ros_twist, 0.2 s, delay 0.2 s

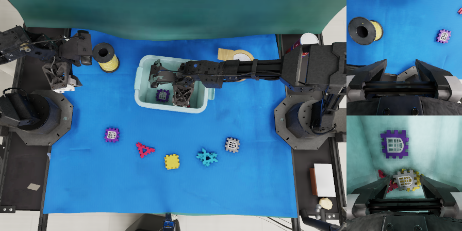R 105 -21 26, 2 10 -99, 99 -15 0, 60. L 104 297 185, 3 -20 -98, -99 -16 0, 60. Camera -158 20 819, 21 -2 -98, 1 -100 2

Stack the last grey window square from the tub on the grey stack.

right_twist: {linear: {x: 0.000, y: 0.000, z: 0.000}, angular: {x: 0.00, y: -0.01, z: 0.01}}
right_gripper: {position: 0.054}
left_twist: {linear: {x: 0.000, y: 0.000, z: 0.000}, angular: {x: 0.00, y: 0.00, z: 0.00}}
left_gripper: {position: 0.061}
